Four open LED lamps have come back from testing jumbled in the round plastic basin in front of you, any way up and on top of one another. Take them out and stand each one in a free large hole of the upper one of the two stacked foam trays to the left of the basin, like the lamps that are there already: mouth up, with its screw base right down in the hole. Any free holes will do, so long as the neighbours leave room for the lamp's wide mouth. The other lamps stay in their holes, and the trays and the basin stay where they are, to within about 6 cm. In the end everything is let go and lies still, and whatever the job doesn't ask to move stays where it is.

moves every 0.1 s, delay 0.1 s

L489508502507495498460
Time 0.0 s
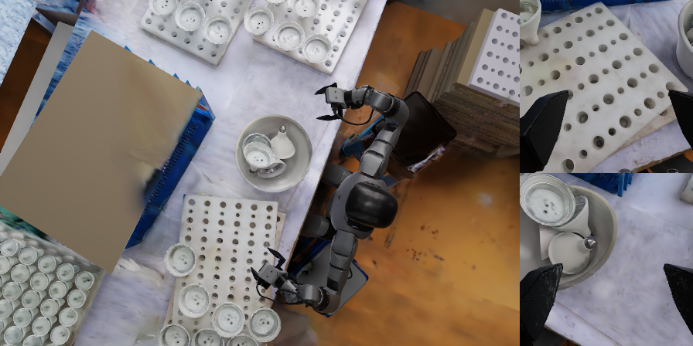C585 R548806328420560494493501600082e614798317 L499812199442561554565495576082e554804166

L479516504513491496460
L473524506518489494466
L473529506517488492485e494516505
L473528514515490492495e493511505
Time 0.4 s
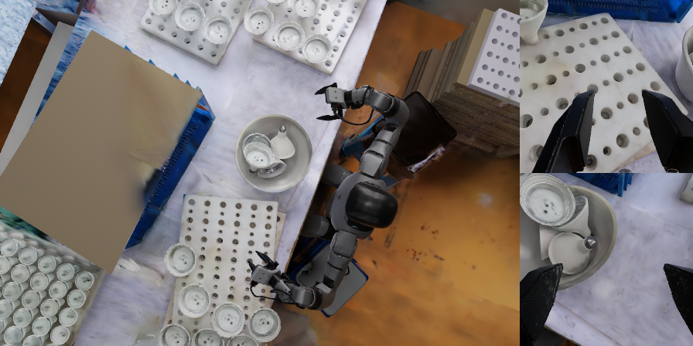C585 R548806328420560494493501600082e614798317 L490819200437553556554478581034e551810168

L474523522515492492500
L478517524513495494500
L485518528509498493500
L488516533506500493500
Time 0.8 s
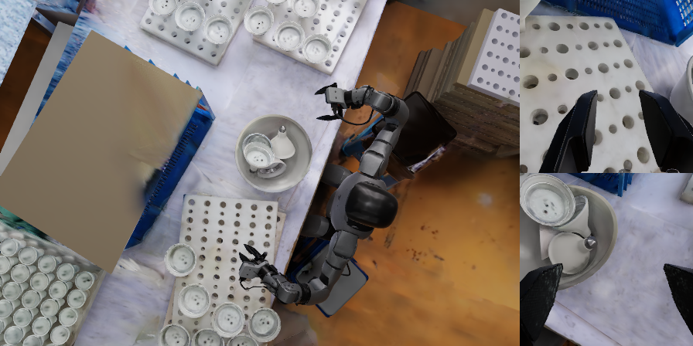C585 R548806328420560494493501600082e614798317 L482826208436550559545462581034e546814171

L489515539505502493500
L493511529503502494500
L495511529502503495500
L494509533502504495500
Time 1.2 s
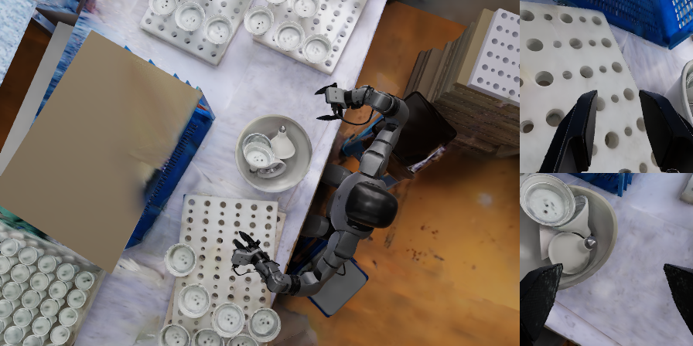C585 R548806328420560494493501600082e614798317 L478830218441552562543455579034e540817177

L493510542502505495500
L495508530501503496500
L498504530499504497500
L500500535497505498500
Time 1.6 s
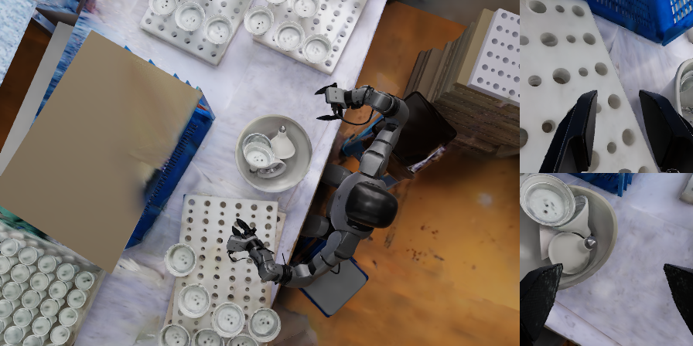C585 R548806328420560494493501600082e614798317 L476833229446554564542452577034e534818183

L502499545497508498500e479504530
L503501532497506498500e486504523
L505499531495506500500
L504495532493506502500
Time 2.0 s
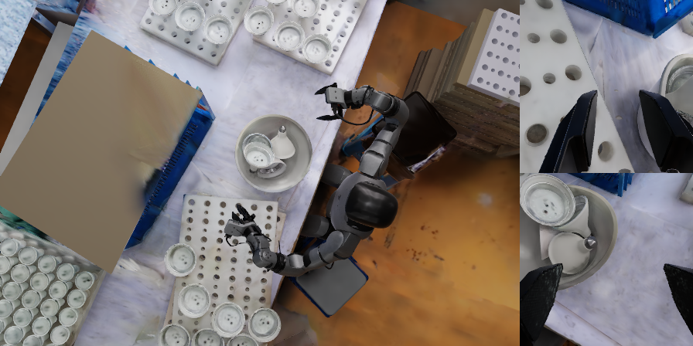C585 R548806328420560494493501600082e614798317 L476834241451558565545453576034e528819192

L507492543493509502500
L507495532494508501500
L507495531493507501500
L508492535492508503500
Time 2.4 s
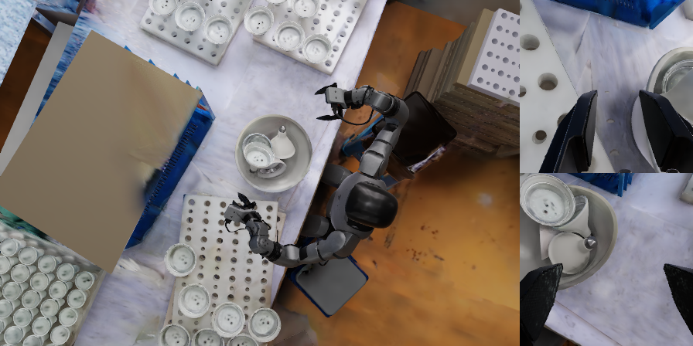C585 R548806328420560494493501600082e614798317 L478833252456563564551460576034e524817200

L510489543491509504500
L508493530493507503500
L510490530491507505500
L511485532488507509500
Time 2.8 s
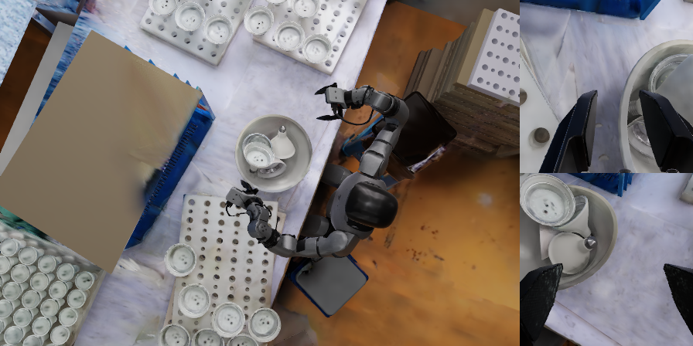C585 R548806328420560494493501600082e614798317 L480832263458568560557469576034e520813209

L511484532490508509500
L511484526488506511500
L512482526485506514500
L511483522490506511500
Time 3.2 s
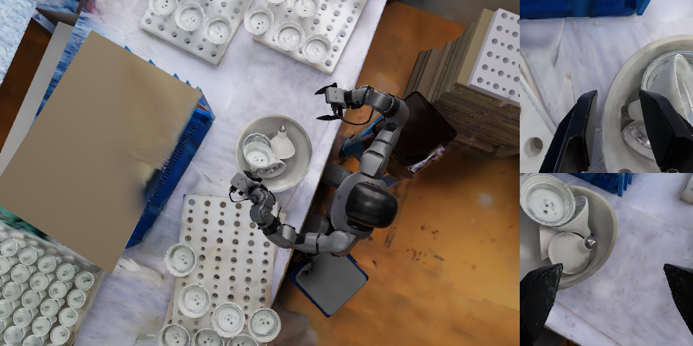C585 R548806328420560494493501600082e614798317 L484827274455572553566487574034e519809217

L509484517490505510500
L509484517490505510500
L511482521490506511500e505484526
L507488514493504508500e504491518
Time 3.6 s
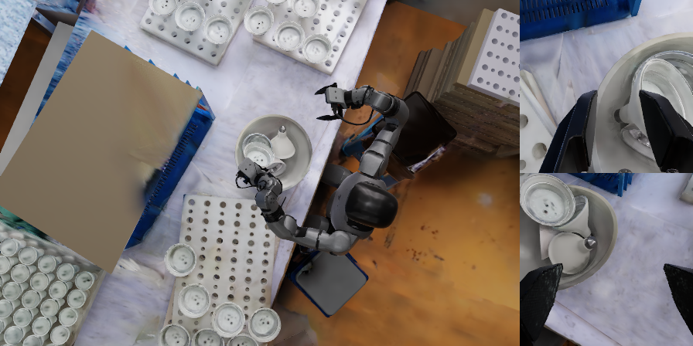C585 R548806328420560494493501600082e614798317 L487824280451573547570502571034e520804225

L505489511494503507500
L502485509495502508500
L505486512495503507500
L504488510496503507500
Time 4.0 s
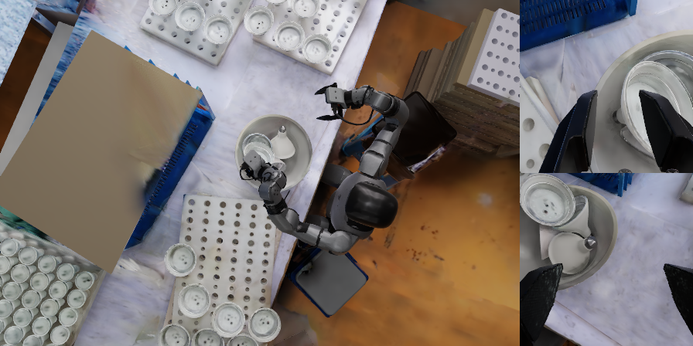C585 R548806328420560494493501600082e614798317 L488822283448574542572511569034e521801230

L504489509496503507500
L504488510496503507500
L504487510496503507500
L504488509497503506500
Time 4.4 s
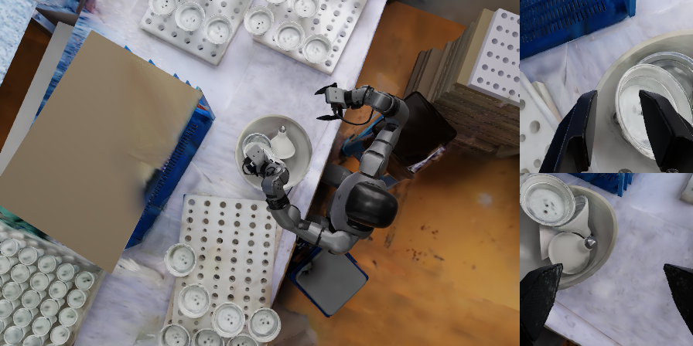C585 R548806328420560494493501600082e614798317 L489821284445573540572517567034e522799232

L503491506498503504500
L502492505500502504500
L502492504500502504500
L502491505501502504500
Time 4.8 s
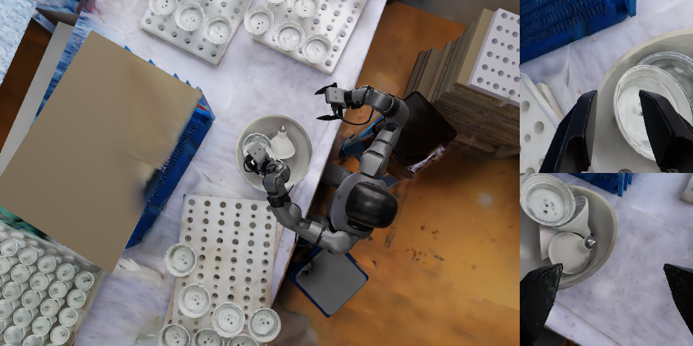C585 R548806328420560494493501600082e614798317 L489821285445574539572519566034e522798234

L502491505501502503500
L502493504
L501495502
L501498501
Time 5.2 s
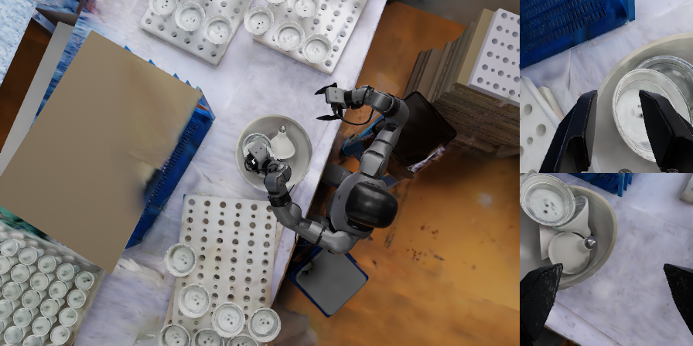C585 R548806328420560494493501600082e614798317 L490819286443572540573521565034e523797234

hold
hold
hold
hold
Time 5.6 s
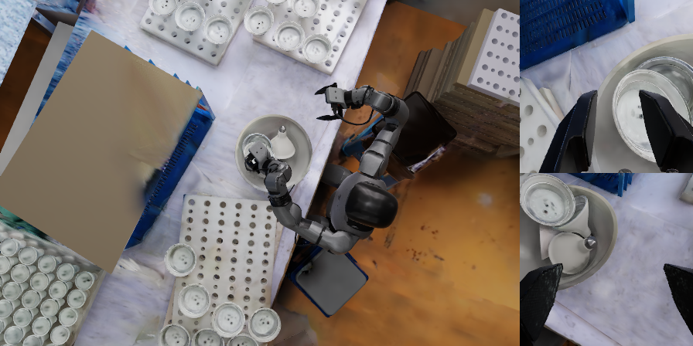C585 R548806328420560494493501600082e614798317 L490819286443572540573521566034e522799233

L499512497
L498522495501500500500
L497526494502500499500
L496520495
L498513497
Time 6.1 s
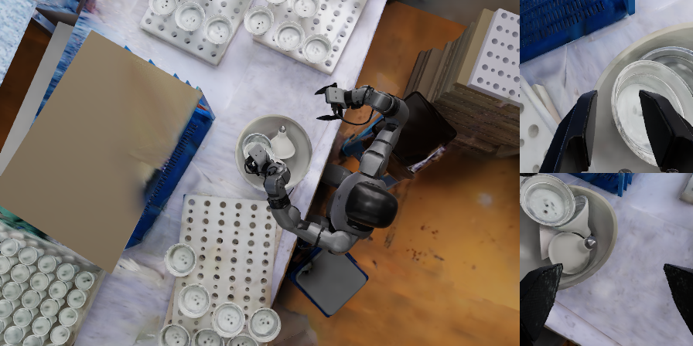C585 R548806328420560494493501600082e614798317 L489827284444572541573519566034e522804231

L498512497
L499511497
L498511497501500500500
L499510498
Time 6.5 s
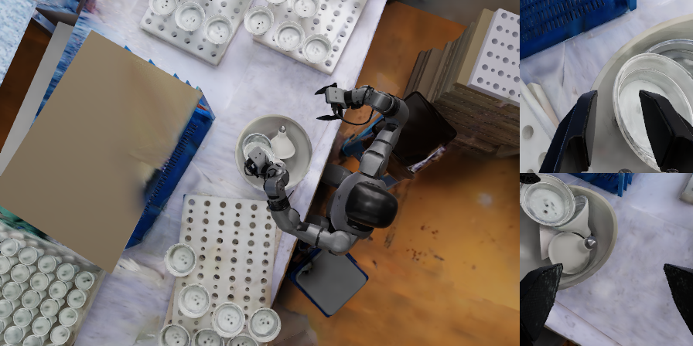C585 R548806328420560494493501600082e614798317 L489830283444571542573519565034e522807229

L498509497501499499500
L499509497
L499510497501499499500
L499507498
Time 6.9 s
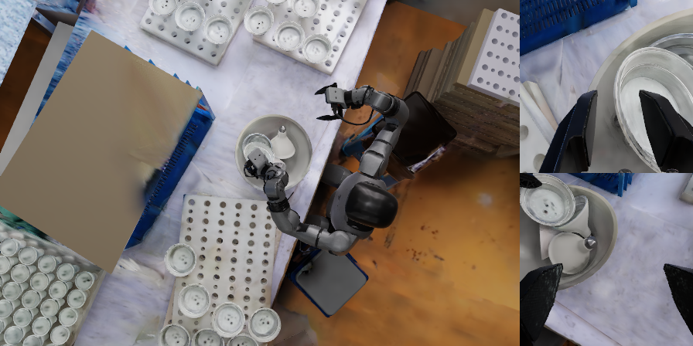C585 R548806328420560494493501600082e614798317 L489833283444571542573518566034e522809228

L498504499501500500466e498499494
L499502499501500500466e498498495
L500502499500500499480
L503501502500501499493
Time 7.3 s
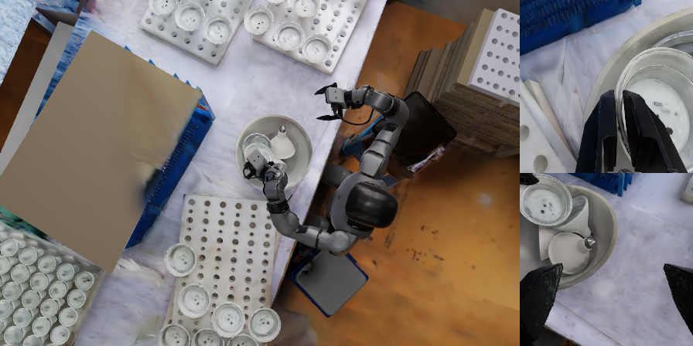C585 R548806328420560494493501600082e614798317 L488834282443570542572519567007e521809226

L502502501500501499493
L501502500500500499493
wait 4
L501488500
L501474500
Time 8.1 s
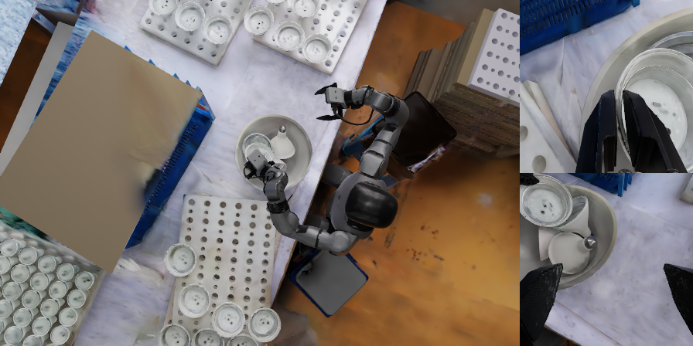C585 R548806328420560494493501600082e614798317 L488833282444571542573518566007e521806227

L499454500
L498441499
L489448486505494499493
L480460474508488497494
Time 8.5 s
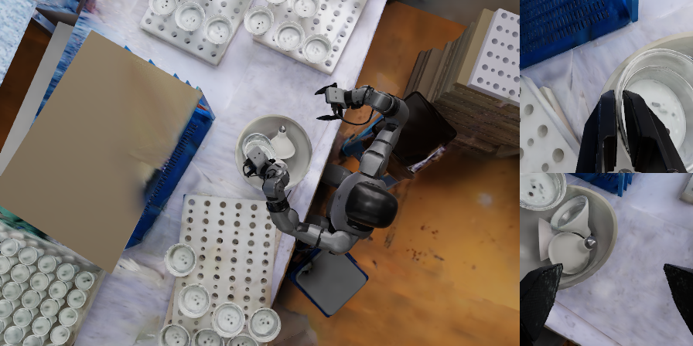C585 R548806328420560494493501600082e614798317 L487816282443570543572517567007e520799228

L473476467510484497494
L473485468511483499494
L478492475509487500494
L478494475509487500494
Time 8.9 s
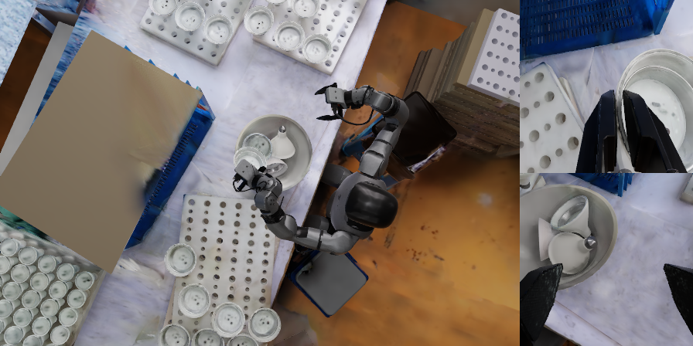C585 R548806328420560494493501600082e614798317 L478812271438569538558507581007e518796222

L475495472510485501494
L476497473509486501494
L476497474509486501494
L474496473510486501494e500508491
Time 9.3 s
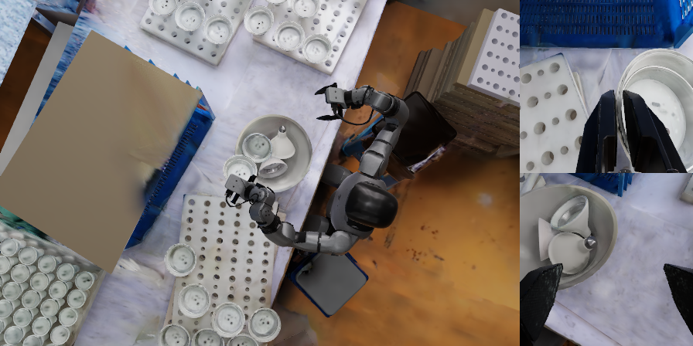C585 R548806328420560494493501600082e614798317 L471812262434566536546498589007e518799217

L476497474508486501494e500508494
L476498472508486501494
L474498469509485500494
L475498470508485500494
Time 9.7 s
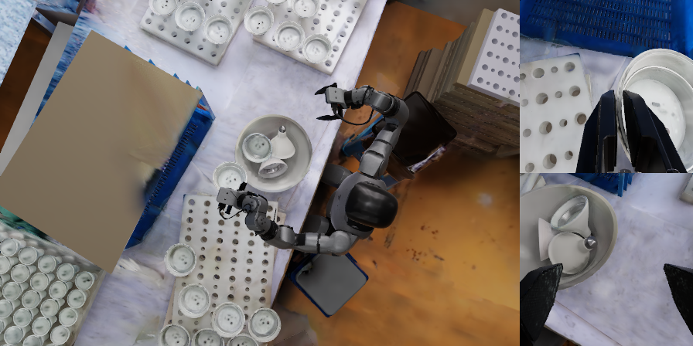C585 R548806328420560494493501600082e614798317 L462814252429564530528486595007e518802214

L475499472509485500494
L474501469509484501494
L476501471508485501494
L476501470508485501494
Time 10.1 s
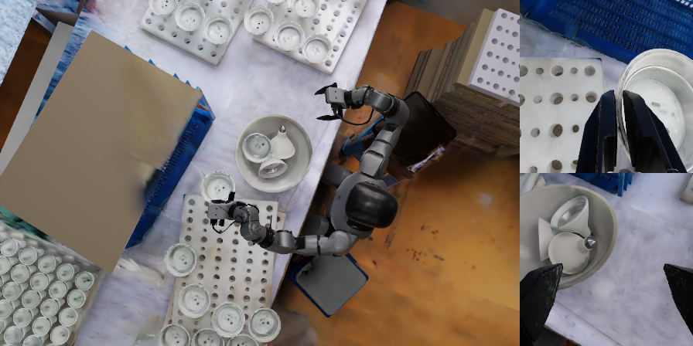C585 R548806328420560494493501600082e614798317 L455816243426563524513478597007e517802210

L476502472508486500494
L475502470507486501494
L482508478505490501494
L489510487503494502494
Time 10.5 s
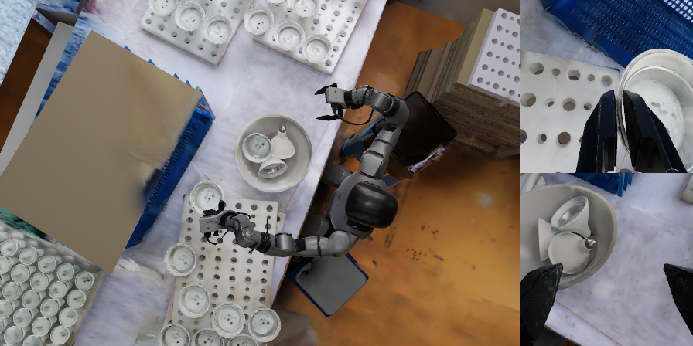C585 R548806328420560494493501600082e614798317 L448819235424562519499469595007e518802208

L493510492501496502494
L494506494500497503494
L495503496500498503494
L496503496500498503494
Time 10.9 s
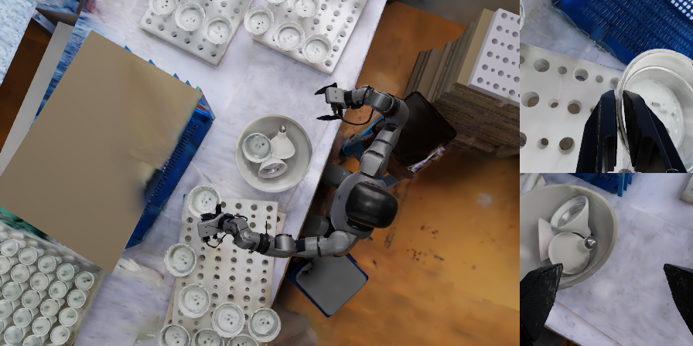C585 R548806328420560494493501600082e614798317 L447825233424563518495467594007e518804208

L496501498500499503494
L496500498500499503494
L495500498500499503494
L496501497
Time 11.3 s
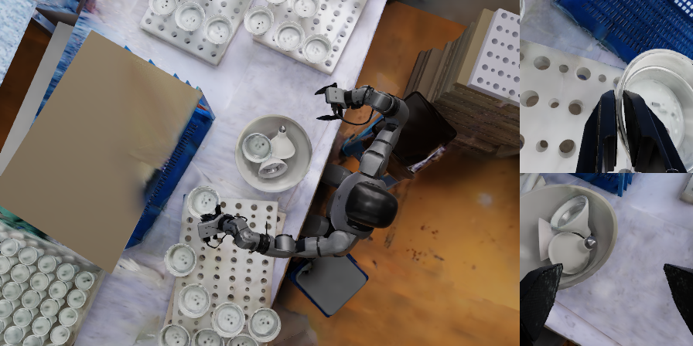C585 R548806328420560494493501600082e614798317 L446827233424562518494466594007e518806207

L497498497
L498496498
L497494499
L497493499
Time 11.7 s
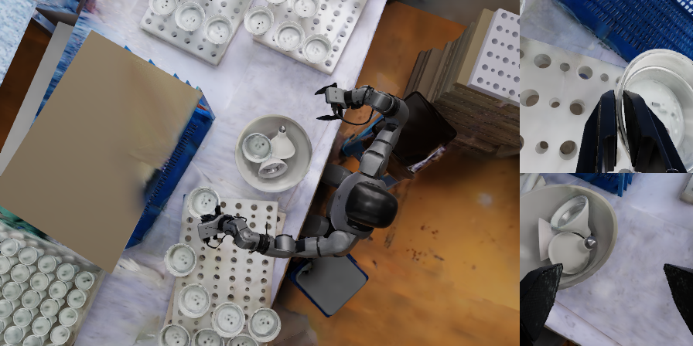C585 R548806328420560494493501600082e614798317 L446829233424562518494466594007e518806207

L497493499
L498492499
L498493499
L499494500
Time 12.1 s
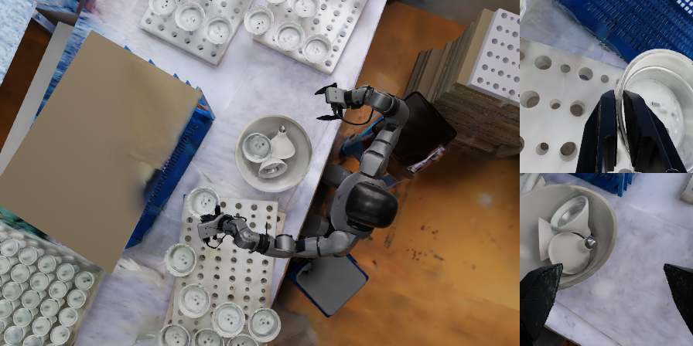C585 R548806328420560494493501600082e614798317 L445828233423561518495466594007e518806207

L499497499
L499498499
hold
hold
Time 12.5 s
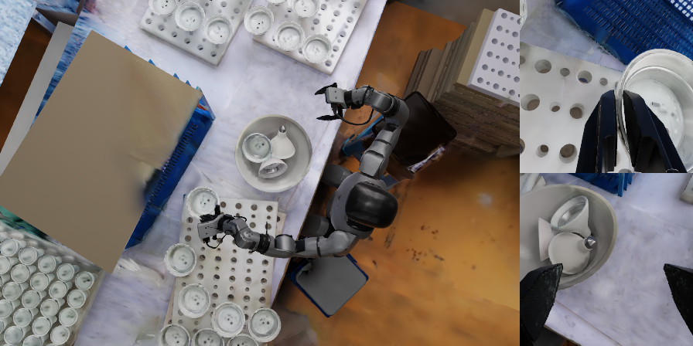C585 R548806328420560494493501600082e614798317 L445827233422560517495466594007e518806207

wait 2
L501503498
L501505496
L501506496
L501506498
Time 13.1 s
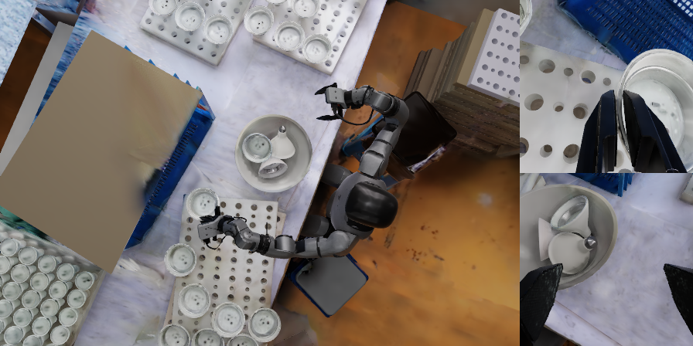C585 R548806328420560494493501600082e614798317 L445828231422561516494467594007e519807206

L501507500
L500508500
L500508500
L500506501
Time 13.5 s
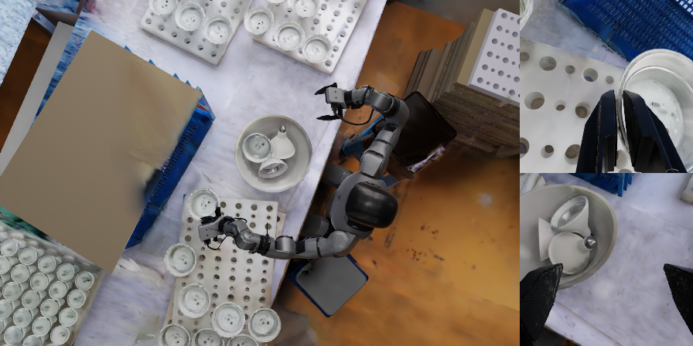C585 R548806328420560494493501600082e614798317 L445830231422560517494466594007e519808206

L501508501
L501508502
L501510502
L501512501
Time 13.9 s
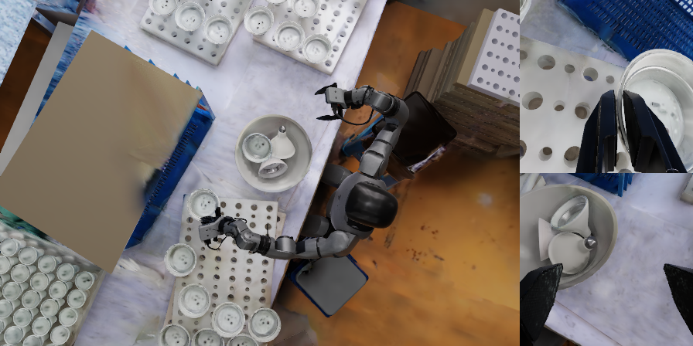C585 R548806328420560494493501600082e614798317 L445832231422560518495465594007e519809205

L501511500
L502513500
L501514499
L501515499
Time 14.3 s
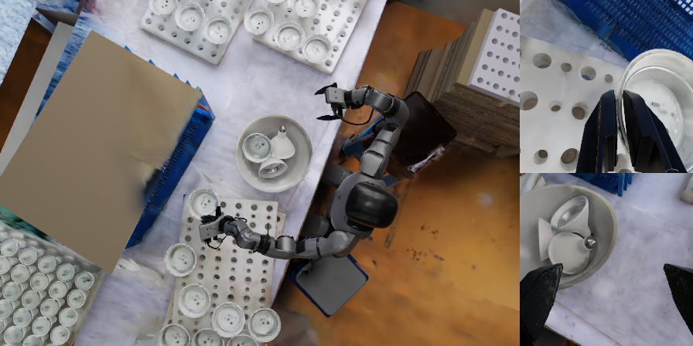C585 R548806328420560494493501600082e614798317 L445834232421559518495465594007e520810206

L500515499
L500514499
L501510499
L501507499
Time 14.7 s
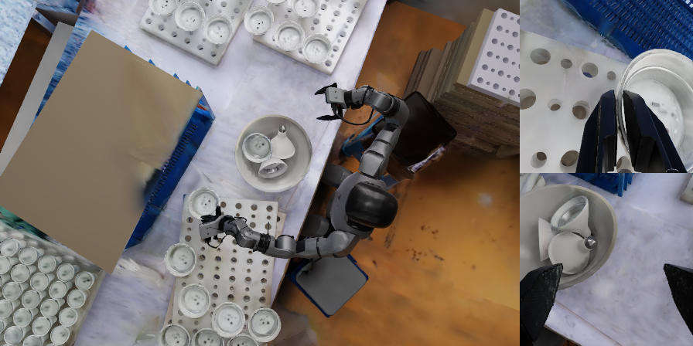C585 R548806328420560494493501600082e614798317 L445837232422560518495465594007e520811206

L501505499
L501505499
L502505499
L502505499
L502504499
L501504499
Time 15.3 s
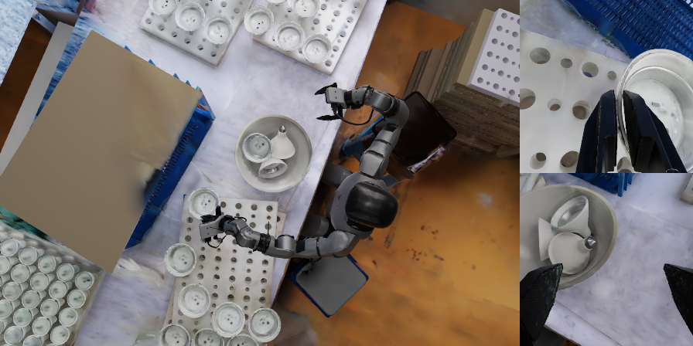C585 R548806328420560494493501600082e614798317 L445837232422559518495465594007e520811206

L501504499
L501503499
L501503499
L501503499
L501503499
L501503499
L501502499
L501502500
L501502500
L501502499
L501502500
hold
L501501500500500500524
L500501500500500500524
L499497502502500502517
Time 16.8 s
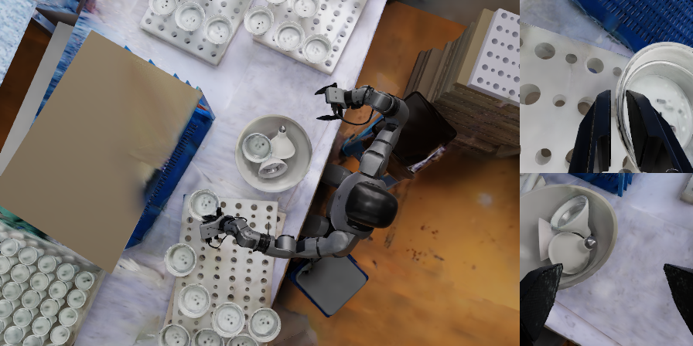C585 R548806328420560494493501600082e614798317 L445840230423562515493468595027e520812206

L498493506503501502500
L497491503502500503500
L497492502
L498494501
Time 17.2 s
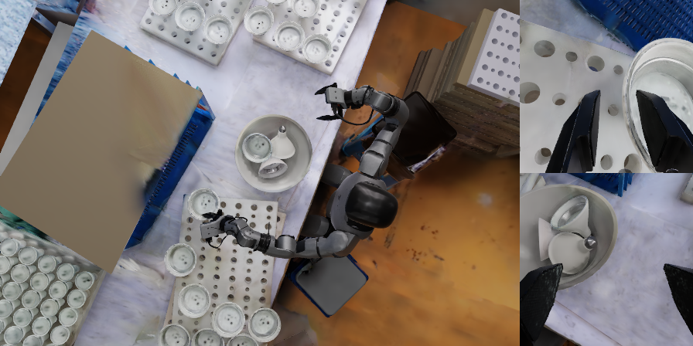C585 R548806328420560494493501600082e614798317 L445839231423561516494467594029e520813205

L512478501
L527463499501502501500
L535468511500507502500
L535482523499511502500
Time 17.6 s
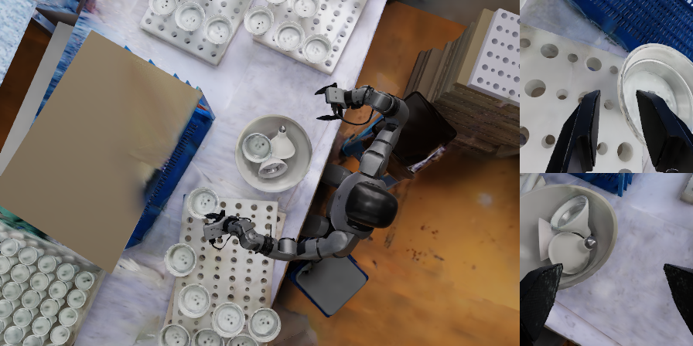C585 R548806328420560494493501600082e614798317 L453830233422559519498467594029e522815203

L534493529497512502500
L522497519498508502500
L521499518498508502500
L523503521498508502500
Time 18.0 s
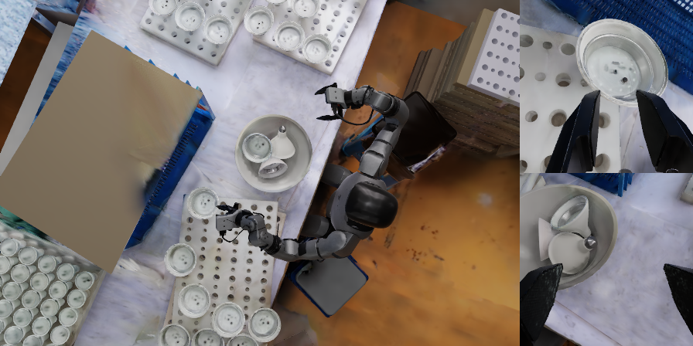C585 R548806328420560494493501600082e614798317 L461828240422558526508468595029e524820203

L529505529497511502500e507517512
L520504519497508501500e505513512
L519504518497508502500
L520505517496508502500
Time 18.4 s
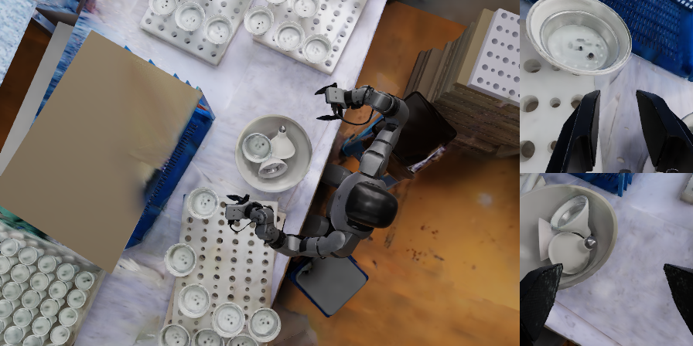C585 R548806328420560494493501600082e614798317 L470829250425556535522470593029e526824207

L528507527496511502500
L520507519496507501500
L521508520497508501500
L523509523497509502500
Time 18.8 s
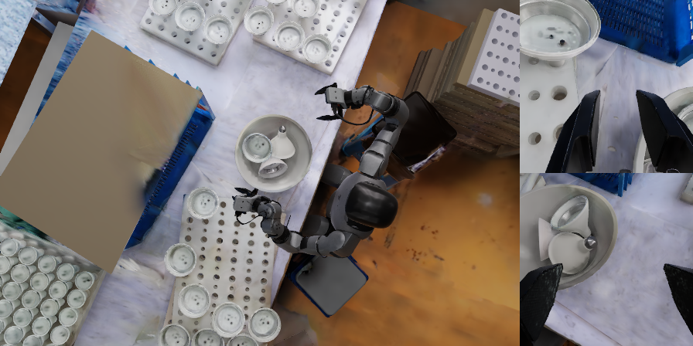C585 R548806328420560494493501600082e614798317 L478830258428555542532473591029e527827210

L528509529496512502500
L519507519496508502500
L519508518496508501500e507507513
L523508523496509502500e508508515
